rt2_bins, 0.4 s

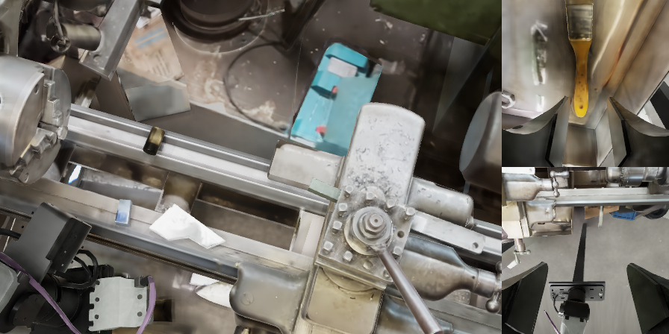R 276 -325 308, 45 0 -89, -3 -100 -1, 87. L 221 220 -129, 10 -27 -96, -94 -33 0, 41. Camera 165 -38 785, 33 10 -94, 29 -96 1

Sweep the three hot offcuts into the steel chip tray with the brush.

0 128 128 128 128 128 128 0 128 128 128 127 129 128 138
